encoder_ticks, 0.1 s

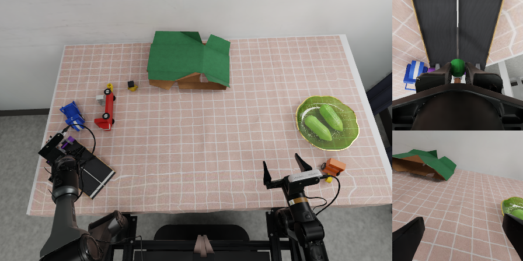R joints 5 -2 1 2 18 -13, 178 -274 146, 96 11 -25, 16 -97 18, 100. L joints 27 68 -32 27 29 -45, 224 463 109, 36 44 -82, -78 63 0, 19. Camera -6 1 915, 37 0 -93, -4 -100 -2
2109,2023,2060,2069,2251,1904,100,2354,2821,1682,2352,2384,1532,19

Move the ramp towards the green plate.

2109,2023,2060,2069,2251,1904,100,2348,2762,1649,2288,2479,1612,0
